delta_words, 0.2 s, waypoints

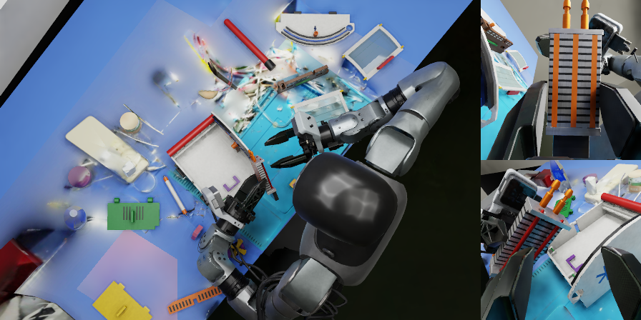R 69 1056 205, -94 22 -28, -18 38 91, 50. L 41 1060 148, 57 -19 80, 32 -85 -42, 38. Camera 1206, 0 98 18, 100 0 0

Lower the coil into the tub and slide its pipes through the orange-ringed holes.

R up 1 near 9 tipnear 9 ccw 2 open 1 L tipaway 0 close 38
